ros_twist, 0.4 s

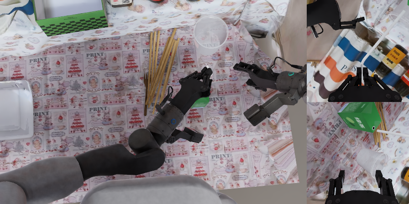R 392 -296 151, 42 49 -76, 51 57 65, 63. L 385 -180 251, 71 -69 -14, 50 64 -58, 4. Camera 85 -10 1309, 21 -2 -98, -10 -99 0

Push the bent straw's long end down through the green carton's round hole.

right_twist: {linear: {x: 0.000, y: 0.000, z: 0.000}, angular: {x: 0.00, y: 0.00, z: 0.00}}
right_gripper: {position: 0.063}
left_twist: {linear: {x: 0.002, y: 0.004, z: -0.017}, angular: {x: 0.01, y: 0.03, z: -0.01}}
left_gripper: {position: 0.001}
